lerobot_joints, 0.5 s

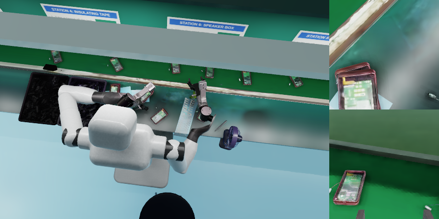R joints -14 11 25 -109 6 23 38, 472 -318 102, 92 28 -28, 29 -96 0, 71. L joints -61 31 87 -124 -130 41 78, 284 -7 58, 26 -23 -94, -68 -73 -1, 71. Camera -35 -198 1336, 23 4 -97, 14 -99 -1
{"right_j1.pos": -14.4, "right_j2.pos": 10.9, "right_j3.pos": 25.4, "right_j4.pos": -109.0, "right_j5.pos": 5.9, "right_j6.pos": 22.8, "right_j7.pos": 38.2, "right_grip.pos": 100, "left_j1.pos": -60.9, "left_j2.pos": 30.6, "left_j3.pos": 86.7, "left_j4.pos": -124.0, "left_j5.pos": -129.6, "left_j6.pos": 40.6, "left_j7.pos": 78.4, "left_grip.pos": 100}

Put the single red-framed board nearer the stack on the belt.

{"right_j1.pos": -14.4, "right_j2.pos": 10.9, "right_j3.pos": 25.4, "right_j4.pos": -109.0, "right_j5.pos": 5.9, "right_j6.pos": 22.8, "right_j7.pos": 38.2, "right_grip.pos": 100, "left_j1.pos": -69.9, "left_j2.pos": 8.4, "left_j3.pos": 102.4, "left_j4.pos": -117.9, "left_j5.pos": -132.9, "left_j6.pos": 17.9, "left_j7.pos": 79.5, "left_grip.pos": 100}
